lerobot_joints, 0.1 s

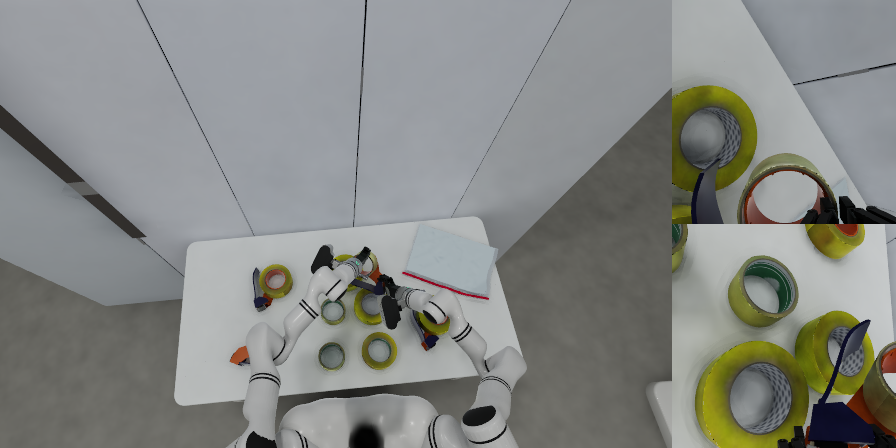R joints 31 100 -107 -95 40 72 296, 429 -122 138, 45 30 -84, 85 13 51, 51. L joints -71 -114 106 57 -35 -58 -103, 526 -72 201, 52 -38 -77, 60 -48 64, 4. Camera 59 47 1397, 45 -2 -90, -8 -100 -2
{"right_j1.pos": 31.0, "right_j2.pos": 99.9, "right_j3.pos": -106.5, "right_j4.pos": -95.5, "right_j5.pos": 39.8, "right_j6.pos": 71.5, "right_j7.pos": 296.1, "right_grip.pos": 83, "left_j1.pos": -71.1, "left_j2.pos": -114.0, "left_j3.pos": 106.0, "left_j4.pos": 56.8, "left_j5.pos": -35.4, "left_j6.pos": -58.4, "left_j7.pos": -103.2, "left_grip.pos": 7}

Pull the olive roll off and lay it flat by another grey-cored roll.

{"right_j1.pos": 31.0, "right_j2.pos": 99.9, "right_j3.pos": -106.5, "right_j4.pos": -95.5, "right_j5.pos": 39.7, "right_j6.pos": 71.5, "right_j7.pos": 296.1, "right_grip.pos": 16, "left_j1.pos": -71.0, "left_j2.pos": -114.0, "left_j3.pos": 106.1, "left_j4.pos": 56.9, "left_j5.pos": -35.2, "left_j6.pos": -58.3, "left_j7.pos": -103.3, "left_grip.pos": 0}
